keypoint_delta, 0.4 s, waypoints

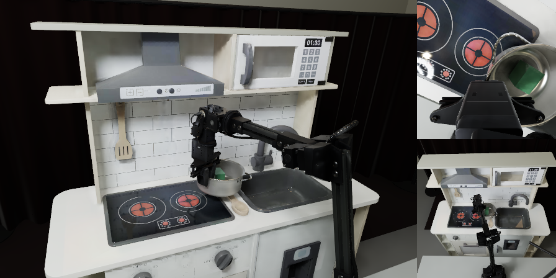R 7 346 609, -1 100 2, 63 -1 78, 7. Camera 419, 1 37 93, 100 -4 0

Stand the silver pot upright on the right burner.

R428517470505499503496499493
